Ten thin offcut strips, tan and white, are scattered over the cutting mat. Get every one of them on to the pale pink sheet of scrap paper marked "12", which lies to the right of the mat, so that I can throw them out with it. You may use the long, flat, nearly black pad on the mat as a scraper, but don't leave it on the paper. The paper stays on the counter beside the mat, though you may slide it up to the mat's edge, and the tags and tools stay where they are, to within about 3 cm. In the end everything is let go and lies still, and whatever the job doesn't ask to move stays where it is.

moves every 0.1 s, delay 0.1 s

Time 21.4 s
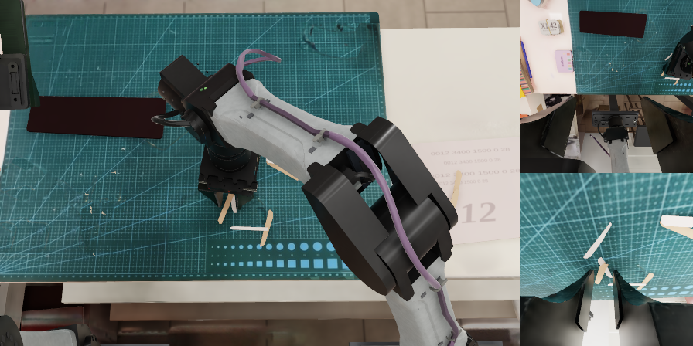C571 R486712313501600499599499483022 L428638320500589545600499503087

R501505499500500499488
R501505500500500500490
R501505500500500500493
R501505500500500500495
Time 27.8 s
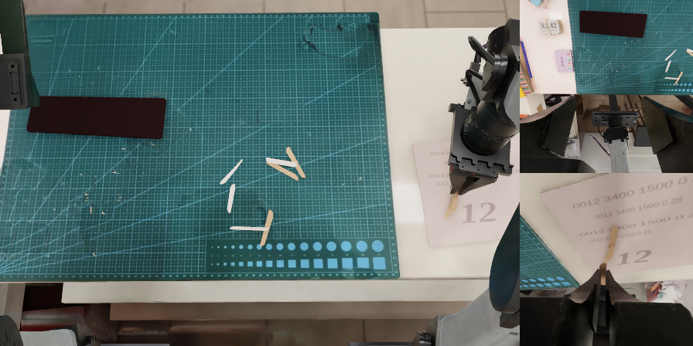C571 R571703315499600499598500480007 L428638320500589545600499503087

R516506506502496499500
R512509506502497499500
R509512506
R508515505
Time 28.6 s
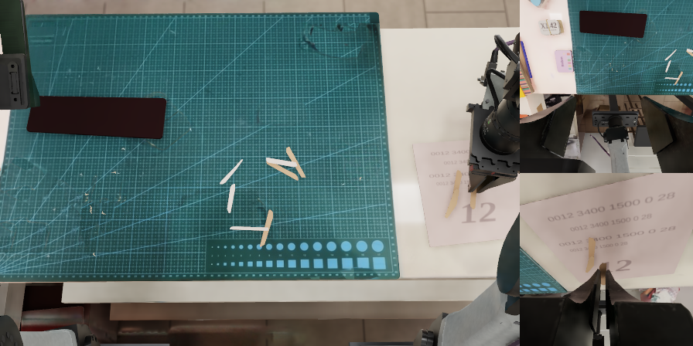C571 R576706317500600501599500483007 L428638320500589545600499503087

R503514499499499500515
R501513498499499500515
R500512498499499500511
R500511498
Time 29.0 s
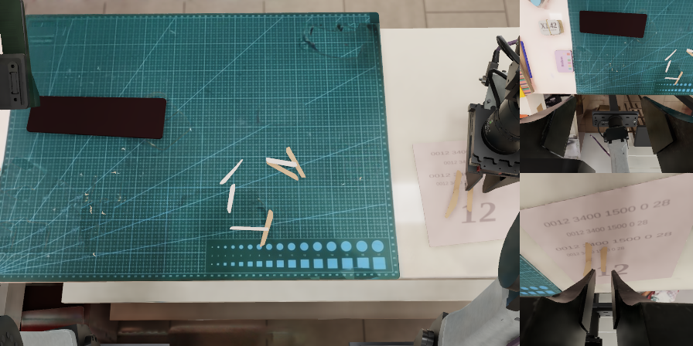C571 R577706318500600501599500483021 L428638320500589545600499503087

R500511497
R500510497
R500506498
R501502500
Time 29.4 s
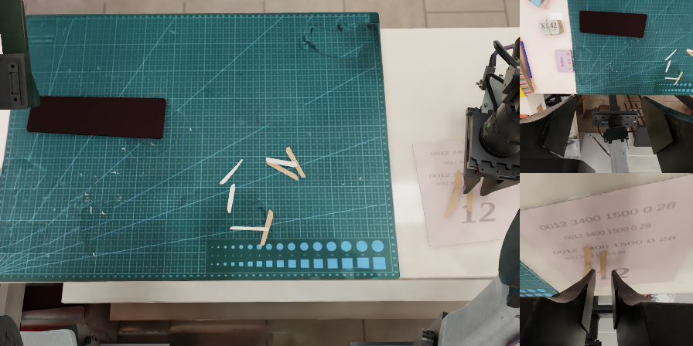C571 R577709317500600500599500484021 L428638320500589545600499503087

R501500500
hold
hold
hold
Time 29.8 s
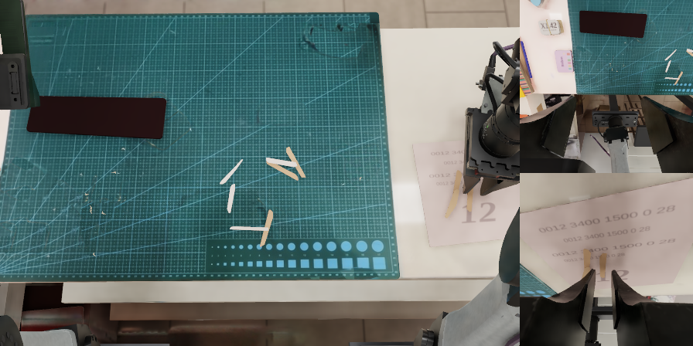C571 R577709317500600501599500484021 L428638320500589545600499503087

R497487499
R495475499
R480476499
R466477500
R454481501
R465484498
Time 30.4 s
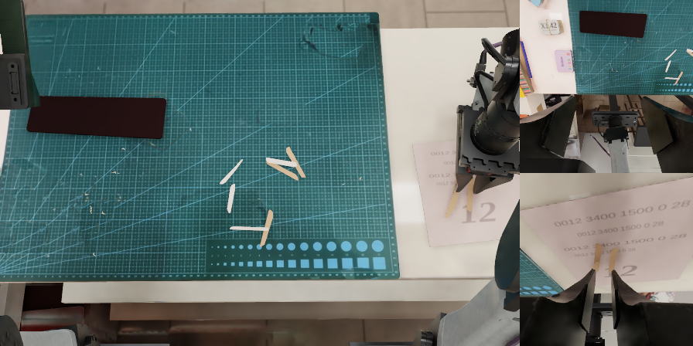C571 R570706319500600501599500487021 L428638320500589545600499503087

R466488493499504500500
R462490492498505500500
R454490492499505500500
R464490493499504500500
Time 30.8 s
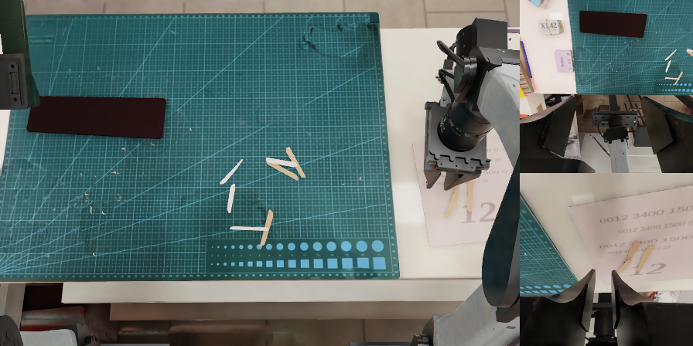C571 R558706318500600500599500488021 L428638320500589545600499503087

R466490493499505500500
R464490494500505500500
R455490494500504500500
R465490494500504500500
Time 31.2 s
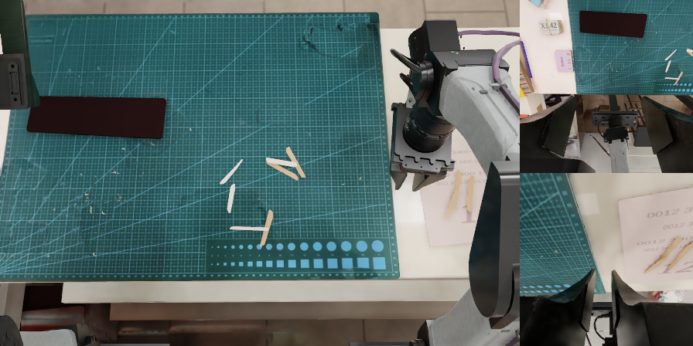C571 R547706318500600500599500488021 L428638320500589545600499503087

R467491494500505500500
R464491496500506500500
R456491496500505500500
R465491498500504500500
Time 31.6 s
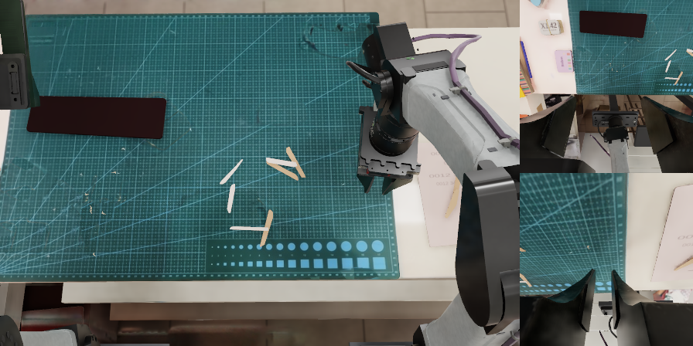C571 R536706316500600500599500487021 L428638320500589545600499503087

R466491501500505500500
R463492502499505499500
R455494501499504499500
R466494498498503499500
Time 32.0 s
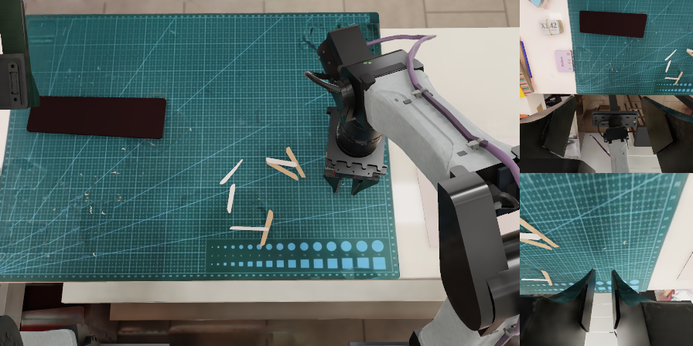C571 R524706317500600501599500487021 L428638320500589545600499503087

R468494497498505499500
R465494498498505499500
R457494499498504499500
R466494497498503499500
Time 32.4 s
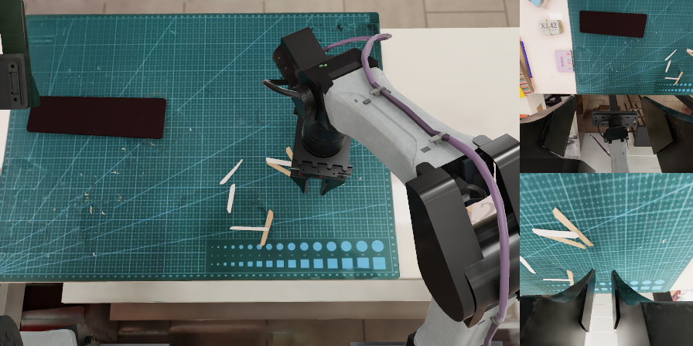C571 R513706317500600501599501487021 L428638320500589545600499503087

R468494496498504499505
R466494496498505498505
R460494497498504498500
R466494495498503498500
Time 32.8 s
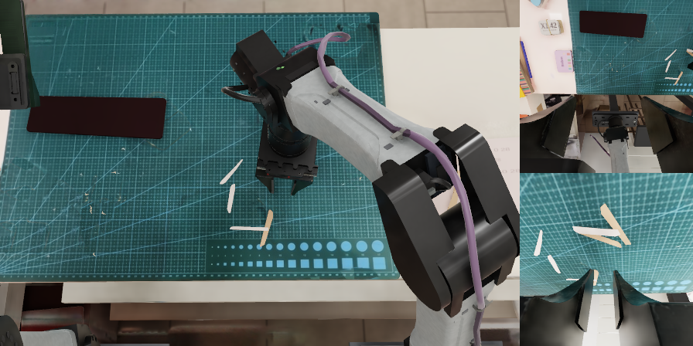C571 R502706317499600502599501486025 L428638320500589545600499503087

R474494494498504498500
R480494495497504498500
R479494496498504498500
R480495495498502498500
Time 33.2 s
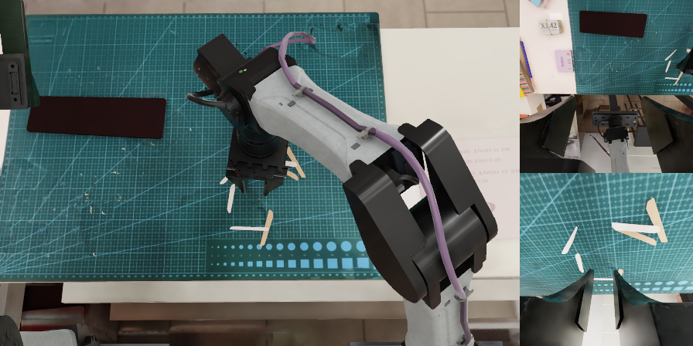C571 R494706317499600502599501485025 L428638320500589545600499503087

R483495493498502498500
R487495494498502498500
R489494494498502498500
R489494495498502498500
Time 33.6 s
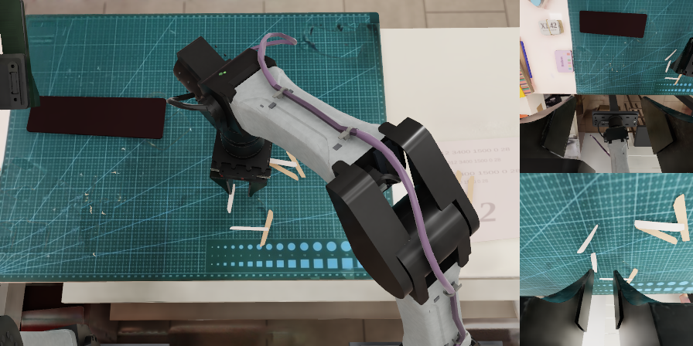C571 R490707317499600502599501485025 L428638320500589545600499503087

R488494495498502498500
R488495495498502498500
R492495494497502497500
R495495494497502497500
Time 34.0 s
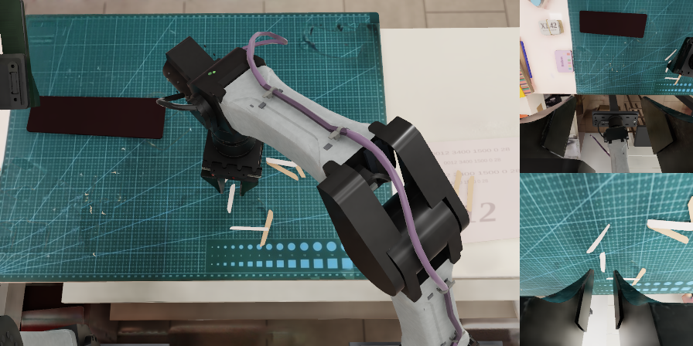C571 R487707317499600502599501484025 L428638320500589545600499503087

R498495494498501498500
R498495493498501498500
R498495493498501498500
R498495493498501498500
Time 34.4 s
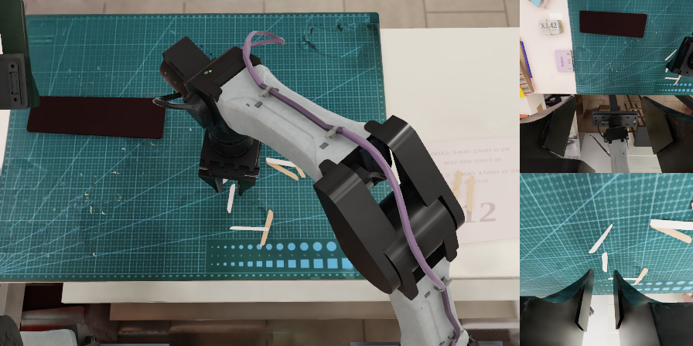C571 R487706316500600501599500484025 L428638320500589545600499503087

R498495495
R499496497
R500499499
hold
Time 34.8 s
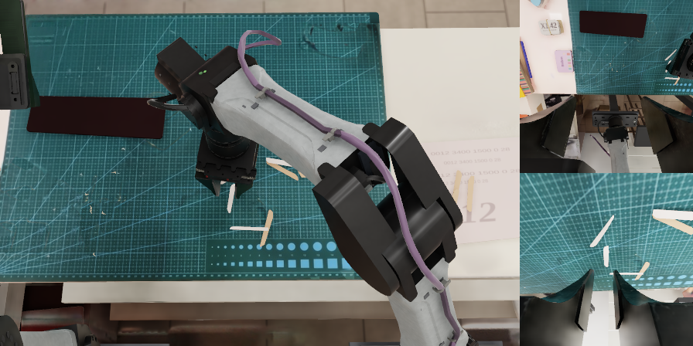C571 R486705315501600500599499483025 L428638320500589545600499503087

hold
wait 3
R500512500
R501524500
R501526500
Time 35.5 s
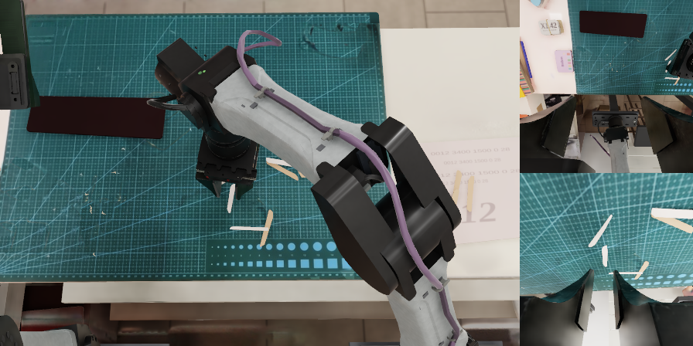C571 R486706315502600499599498483025 L428638320500589545600499503087

R500526501
R498517503
R497510505503500502500
R498508504503500502500
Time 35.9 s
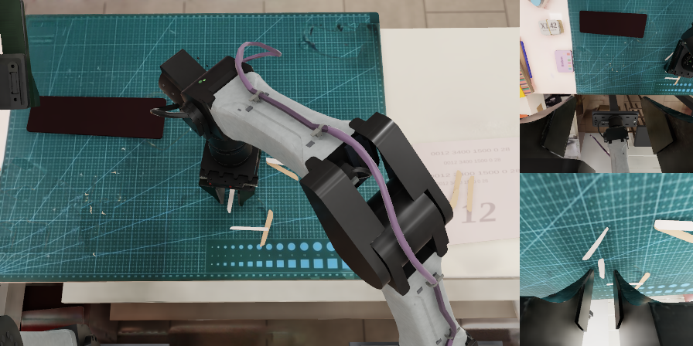C571 R487711314503600498599497483025 L428638320500589545600499503087

R498507503
R499507502
R499507501
R499506501501500501474
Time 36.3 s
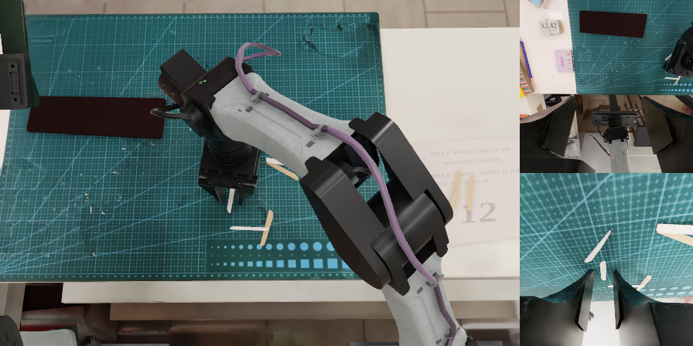C571 R487711315502600499599497483025 L428638320500589545600499503087

R500505500501500501474
R502505500501500500488
R502505500
R502505500
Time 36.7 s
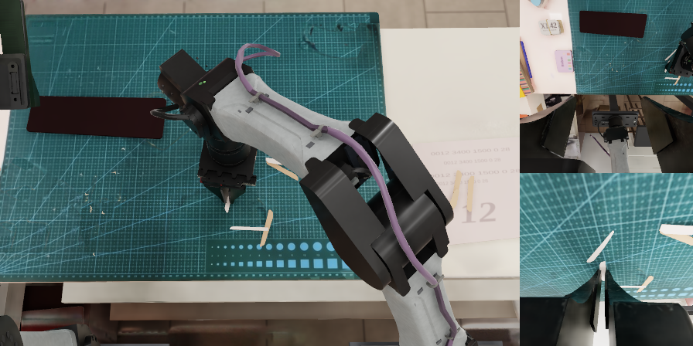C571 R486712315501600499599499483005 L428638320500589545600499503087

R503505499
R503489499
R503473499
R518464500
R534455500
R530458500
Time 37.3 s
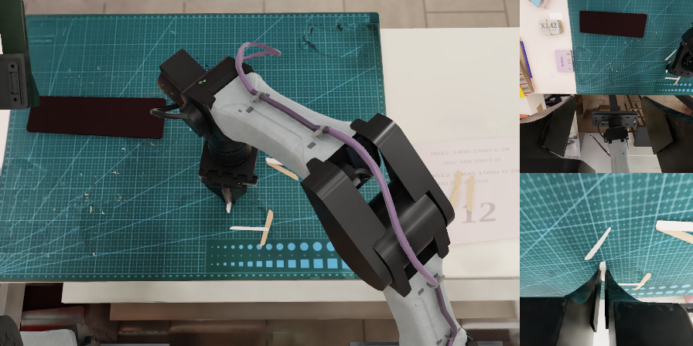C571 R488709315502600499599498483005 L428638320500589545600499503087

R524467499
R513480495
R509487492498497499496
R508488493498497499496
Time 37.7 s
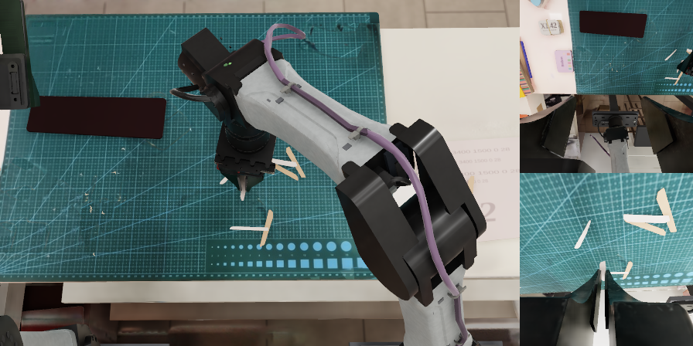C571 R492703317501600501598500481005 L428638320500589545600499503087

R508487493
R506488495
R503489497
R501492499
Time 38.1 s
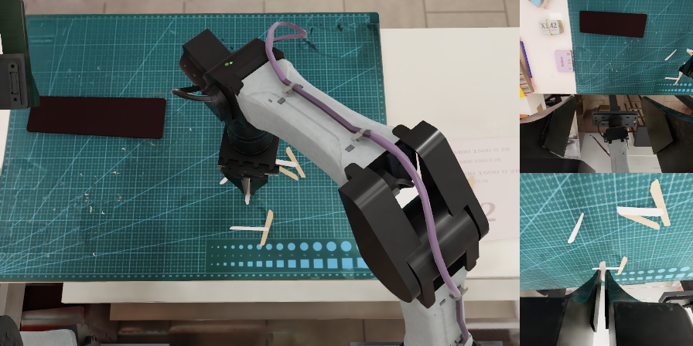C571 R494701315502600499599498484005 L428638320500589545600499503087

R500496500
hold
R498500502
R498500502
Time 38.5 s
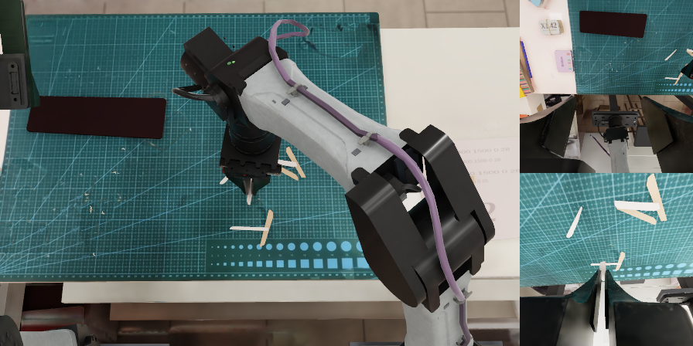C571 R494700315502600500599498484005 L428638320500589545600499503087

R498500502
R498500502
R498500502
R498500502
R498500502
R498500502
R498500502
R513501502500502501496
R528502503500503501496
R538503502500504501496
R542504502501504501496
R540504503502502502496
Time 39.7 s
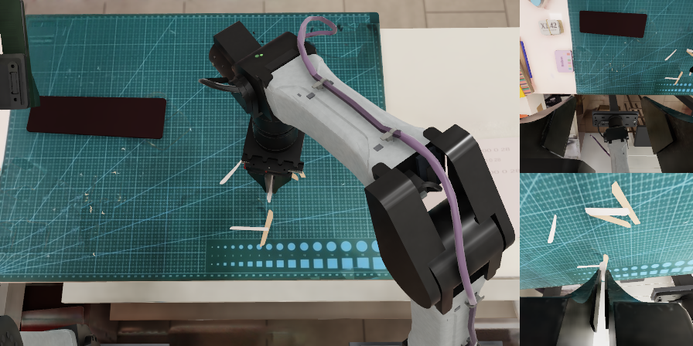C571 R505700316503600497598496478005 L428638320500589545600499503087

R537506503503501502496
R538507504503501502496
R539507504503501502496
R537507505503501502496
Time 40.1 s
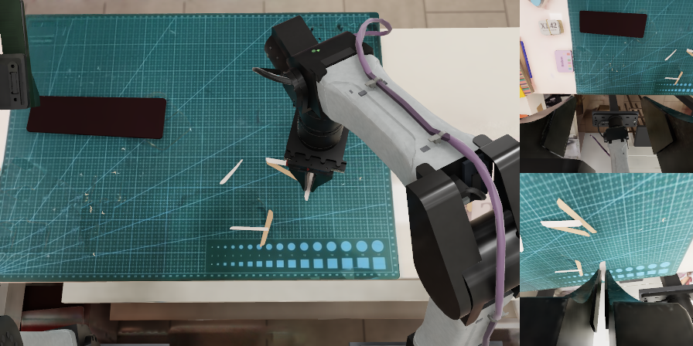C571 R519701316503600497597497474005 L428638320500589545600499503087

R538507504502501502496
R539507504502500501496
R538507503502500501496
R539507503503500501496
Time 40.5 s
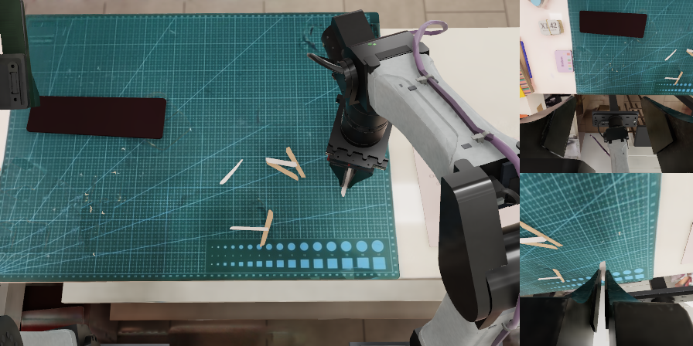C571 R532701318502600497595497470005 L428638320500589545600499503087

R540507503503500501496
R538507503503500501496
R539507503503500501496
R540507502502500501496
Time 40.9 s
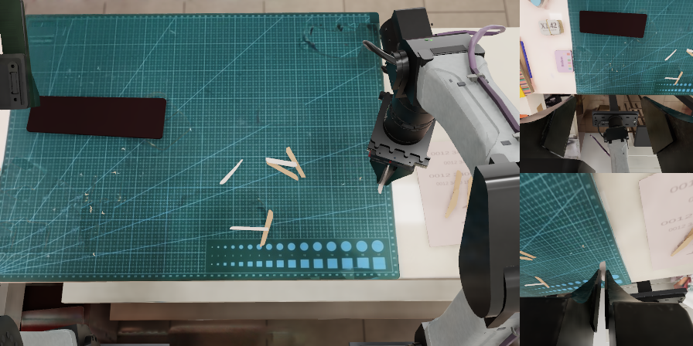C571 R546702319501600498594498466005 L428638320500589545600499503087

R539507502502500501496
R537507502502500500496
R532508503
R528509503502499500496
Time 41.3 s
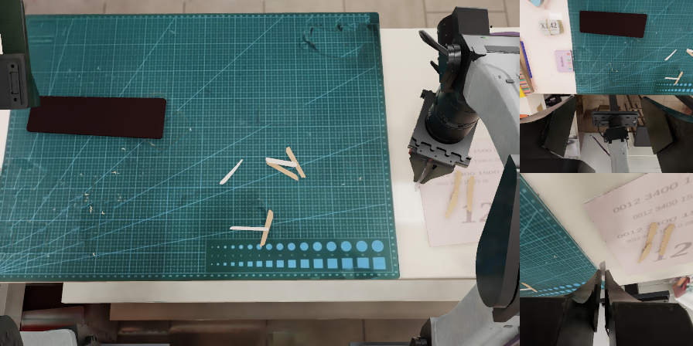C571 R558702320501600498593498462005 L428638320500589545600499503087

R524509504
R520509505
R514512506
R509515507
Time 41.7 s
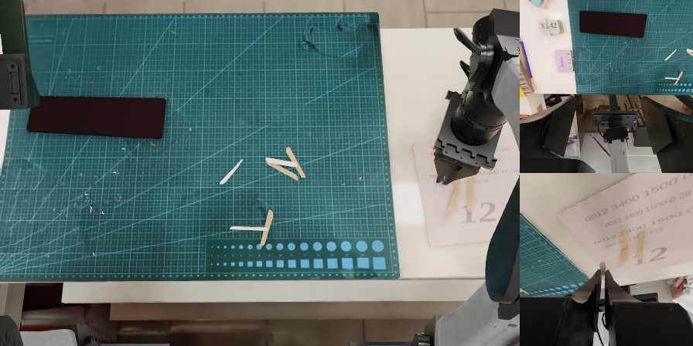C571 R565703319501600499592499462005 L428638320500589545600499503087

R507518507
R506519506
R507519505
R506520503
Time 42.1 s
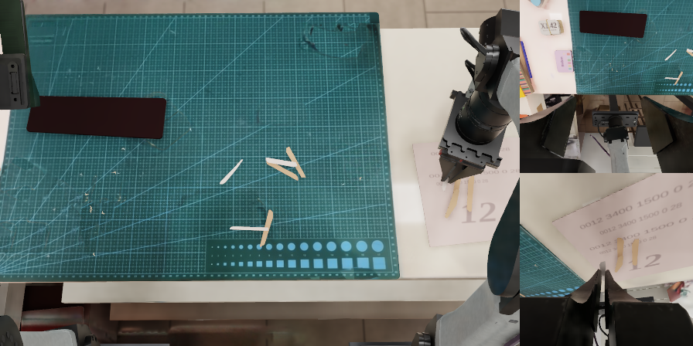C571 R567704321501600500593499463005 L428638320500589545600499503087

R505520501
R503518500499501501515
R501517499499501501515
R500516498498500501512
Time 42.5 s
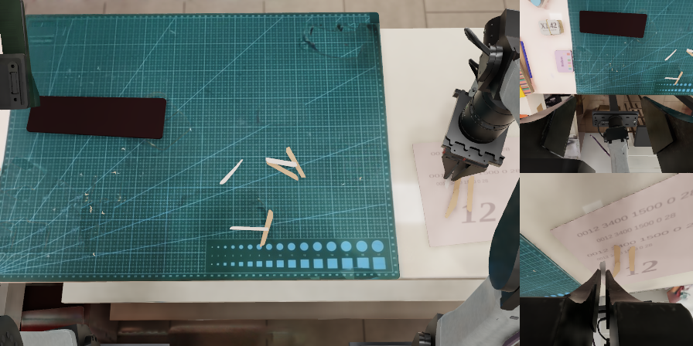C571 R568705322501600502593499463018 L428638320500589545600499503087

R500516497
R500515497
R500515497
R500512497
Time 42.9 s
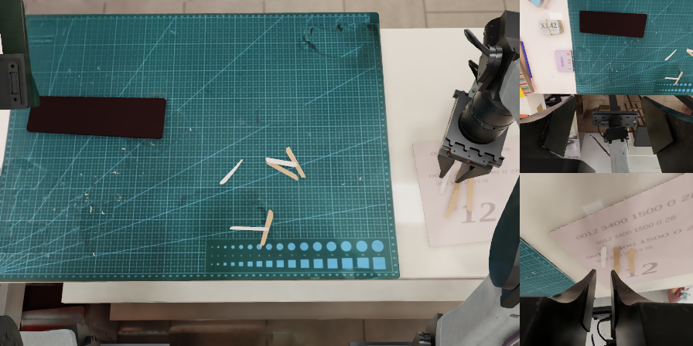C571 R568707321501600500593499463019 L428638320500589545600499503087

R500507499
R500503501
hold
hold
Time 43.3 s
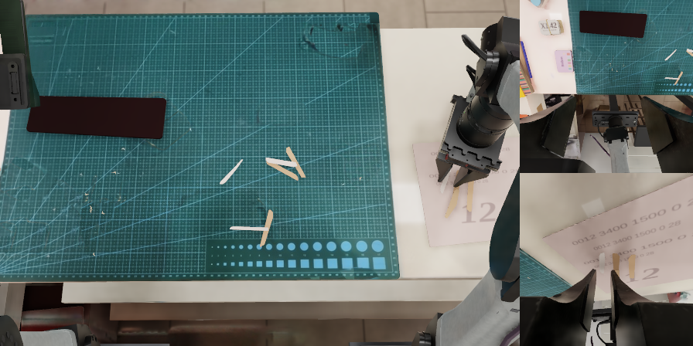C571 R568709321501600500593499463019 L428638320500589545600499503087

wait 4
R496487499
R494475500
R480475501500502500500
R466477503500503500500
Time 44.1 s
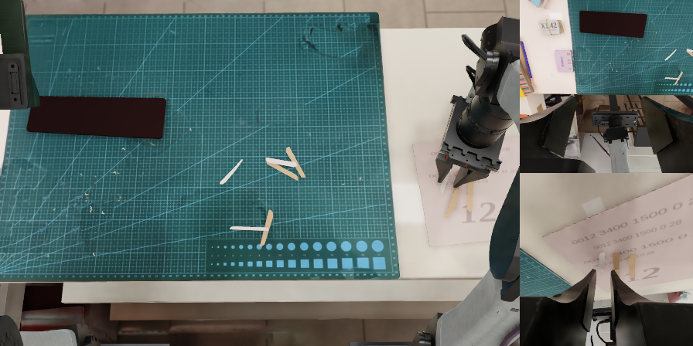C571 R568708321501600499593499463019 L428638320500589545600499503087

R454481504501504500500
R464482503502505500500
R465483503502507499500
R463483502502508499500
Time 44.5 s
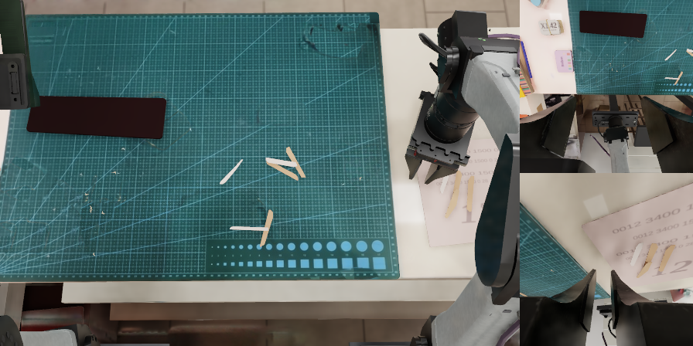C571 R557708322500600498593499464019 L428638320500589545600499503087

R455484503502508499500
R465484502502506499500
R466485503502508499500
R464485504502509499500
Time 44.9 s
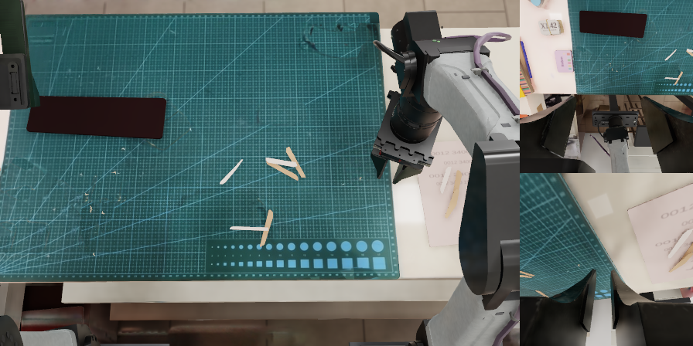C571 R544708322501600498592498460019 L428638320500589545600499503087

R457485506502508499500
R465486505502506500500
R466489504500507499500
R464492503499508499500
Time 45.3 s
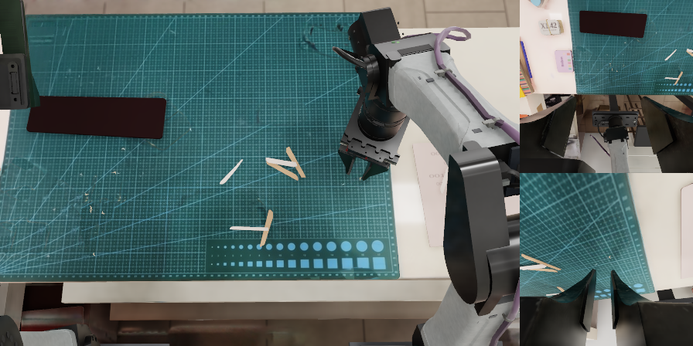C571 R533706323500600501590500457019 L428638320500589545600499503087

R456493504499508499500
R466493502499507499500
R467493501499508499500
R465493501499508499500
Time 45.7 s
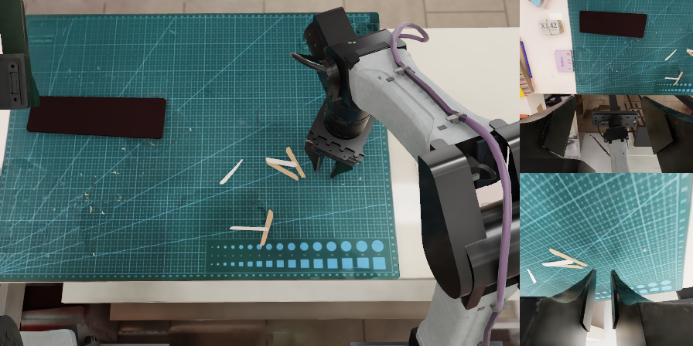C571 R521706324500600501589500454019 L428638320500589545600499503087

R457493503499508499500
R465493501499506499500
R466493500498507499505
R465493500498508498505
